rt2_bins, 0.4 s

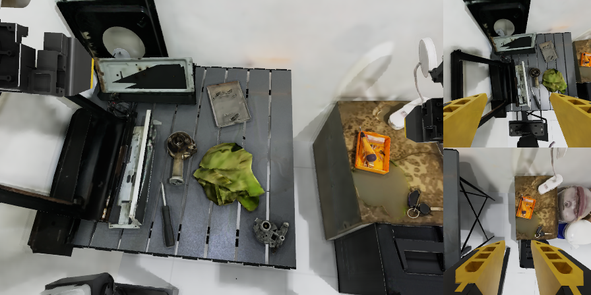R 343 -310 137, 38 0 -93, 7 -100 3, 39. L 275 267 318, 50 -2 -87, -3 -100 0, 94. Camera 67 9 560, 44 9 -89, 10 -99 -5

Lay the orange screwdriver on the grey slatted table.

0 145 121 84 128 135 133 151 128 128 128 128 128 128 0
